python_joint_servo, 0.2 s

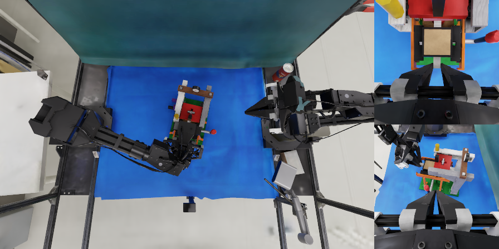R joints 0 -52 47 0 40 0, 5 -198 300, 2 81 -59, 100 -1 2, 0. L joints -21 27 -8 29 79 -107, -72 11 137, 49 -10 -86, -20 -98 -1, 14. Camera -147 15 801, 21 -2 -98, 2 -100 2
right.servo_j([0.002, -0.907, 0.819, -0.002, 0.701, 0.000])
right.gripper.move(0.000)
left.servo_j([-0.373, 0.468, -0.148, 0.503, 1.372, -1.865])
left.gripper.move(0.014)

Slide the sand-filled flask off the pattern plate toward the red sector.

left.servo_j([-0.393, 0.472, -0.160, 0.498, 1.381, -1.879])
left.gripper.move(0.010)
